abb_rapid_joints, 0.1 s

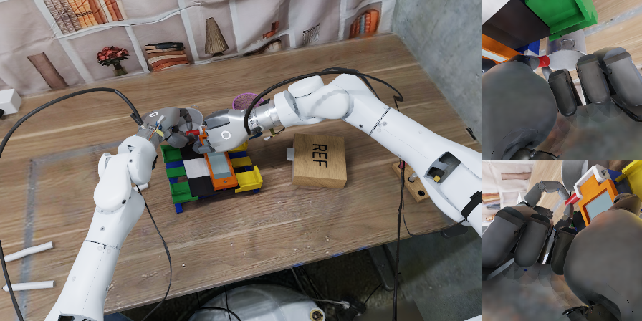R joints -10 -36 -49 -86 -114 45 -26, 613 -4 125, 68 14 -72, 6 -99 -13, 70, tips -43 -130 230, -38 -209 231, -10 -145 131, 11 -149 125, 27 -153 115. L joints 32 26 31 -90 45 12 -26, 665 48 105, 14 -48 -87, 99 10 10, 9, tips -23 155 230, -25 173 231, -4 146 139, 19 148 135, 33 153 123. Camera 48 86 875, 53 -15 -83, -27 -96 0
T_ROB_R: MoveAbsJ [-9.8,-36.4,-48.9,-86.4,-113.5,45.0,-26.5], vmax, fine, tool0;
T_ROB_R: g_MoveTo 69.5;
T_ROB_R: Set_thumb [-42.7,-130.0,230.3];
T_ROB_R: Set_index [-38.3,-208.8,230.7];
T_ROB_R: Set_middle [-9.7,-144.7,131.2];
T_ROB_R: Set_ring [10.7,-148.9,125.2];
T_ROB_R: Set_little [27.3,-152.7,114.7];
T_ROB_L: MoveAbsJ [32.0,25.9,31.5,-89.7,44.5,11.9,-26.4], vmax, fine, tool0;
T_ROB_L: g_MoveTo 9.3;
T_ROB_L: Set_thumb [-23.3,155.5,230.0];
T_ROB_L: Set_index [-24.7,172.9,230.5];
T_ROB_L: Set_middle [-3.8,145.9,139.3];
T_ROB_L: Set_ring [18.6,147.9,135.2];
T_ROB_L: Set_little [32.7,152.7,122.8];

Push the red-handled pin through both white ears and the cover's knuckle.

T_ROB_R: g_MoveTo 72.0;
T_ROB_R: Set_thumb [-42.7,-130.1,230.3];
T_ROB_R: Set_little [27.2,-152.8,114.6];
T_ROB_L: MoveAbsJ [31.1,26.0,31.5,-88.1,43.6,10.1,-26.9], vmax, fine, tool0;
T_ROB_L: g_MoveTo 25.7;
T_ROB_L: Set_thumb [-26.8,148.8,233.5];
T_ROB_L: Set_index [-26.5,178.5,233.0];
